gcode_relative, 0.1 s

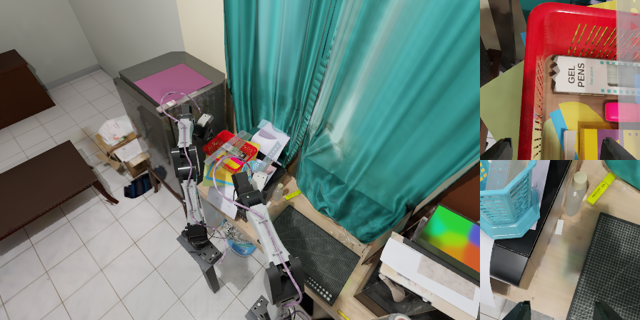R 263 120 402, 64 20 -74, 36 -93 6, 30. L 393 578 337, 67 -6 -74, 11 -98 17, 42. Camera -160 -187 1264, 45 44 -78, 69 -72 0

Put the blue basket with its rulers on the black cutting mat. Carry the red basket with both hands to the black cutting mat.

T1 G91 G1 X1.8 Y8.6 Z-2.1 A0.1 B-0.3 C0.4 S28.5
T2 G91 G1 X2.2 Y3.8 Z-2.7 A0.0 B0.0 C0.0 S41.0
